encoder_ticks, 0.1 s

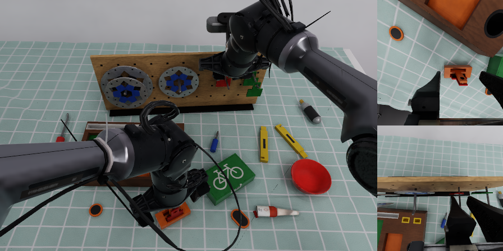R joints 28 126 -121 -12 59 27, 516 -67 149, 53 5 -85, 8 -100 -1, 31. L joints -51 105 -67 3 54 -78, 239 51 41, 3 -1 -100, 50 -87 2, 88. Camera 34 32 551, 63 -2 -78, 0 -100 3
2372,3487,672,1909,2717,2355,31,1473,3243,1281,2081,2660,1155,88

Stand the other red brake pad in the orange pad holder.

2366,3488,663,1918,2723,2344,31,1469,3251,1274,2074,2672,1149,88
